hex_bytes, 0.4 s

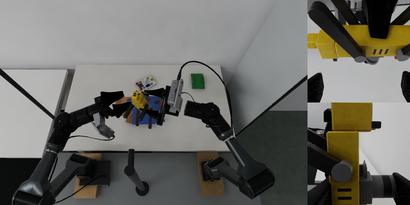R -27 584 325, -97 1 26, 25 -22 94, 65. L -105 574 322, 93 -18 31, 16 98 11, 94. Camera 1014, 0 88 48, 100 0 0

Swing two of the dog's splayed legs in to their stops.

80380080280D7F17FA823800800800800800800000
